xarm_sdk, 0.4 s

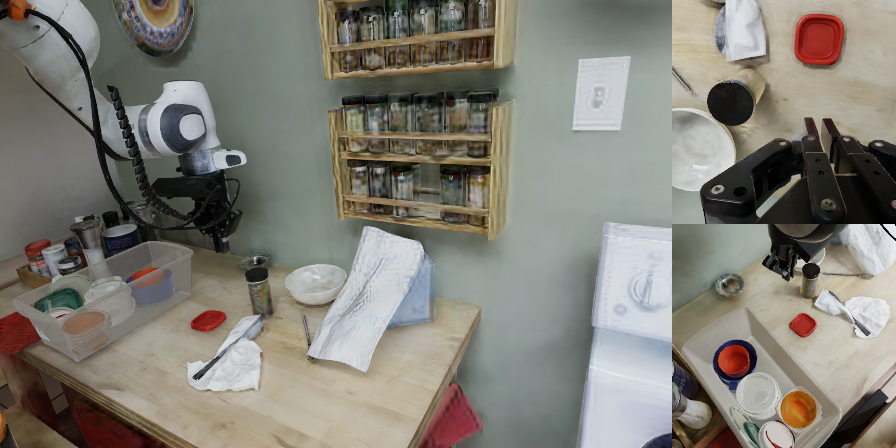R 530 94 153, 0 -3 -100, -14 99 -3, 11. Camera -62 -609 514, 78 52 -35, 53 -85 -9
arm.set_servo_cartesian([530.2, 94.0, 153.1, -178.5, -0.1, -172.0])
arm.set_gripper_position(107)

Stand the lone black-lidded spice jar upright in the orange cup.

arm.set_servo_cartesian([536.5, 41.8, 157.0, -179.8, -0.1, -170.4])
arm.set_gripper_position(115)
